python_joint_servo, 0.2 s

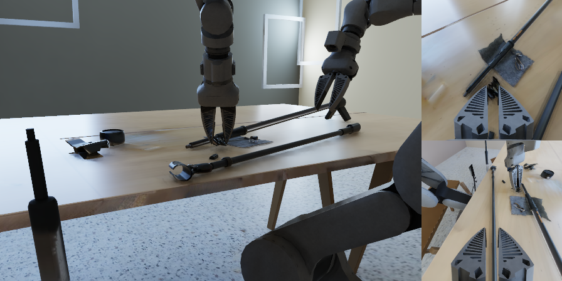R joints -89 -83 -1 -103 29 -10 78, 395 -282 109, 2 58 -82, 100 -3 0, 34. L joints 19 37 73 -97 -78 67 9, 558 2 31, 27 -34 -90, -80 -61 -1, 29. Camera -95 773 206, 65 -74 -18, -75 -66 0
right.servo_j([-1.555, -1.453, -0.020, -1.802, 0.504, -0.171, 1.360])
right.gripper.move(0.034)
left.servo_j([0.338, 0.650, 1.281, -1.687, -1.364, 1.169, 0.155])
left.gripper.move(0.029)

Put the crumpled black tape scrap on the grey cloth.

right.gripper.move(0.036)
left.servo_j([0.335, 0.512, 1.274, -1.586, -1.395, 1.185, 0.225])
left.gripper.move(0.028)
